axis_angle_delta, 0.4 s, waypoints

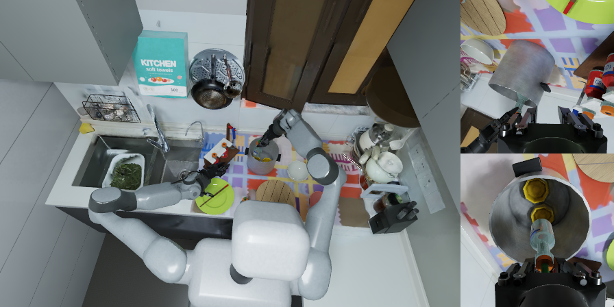R 696 -76 201, 15 38 -92, -94 34 -1, 32. L 551 97 199, 72 -53 -44, 39 84 -37, 35. Camera -89 42 1349, 52 3 -85, 9 -100 2

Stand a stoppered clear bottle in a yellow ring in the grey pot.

right position: -0.2 0.2 -4.9; rotation: 0.89 0.45 0.06 0.6; gripper: 2.1
left position: -6.3 -0.5 -2.9; rotation: -0.92 0.25 0.31 13.1; gripper: 3.6
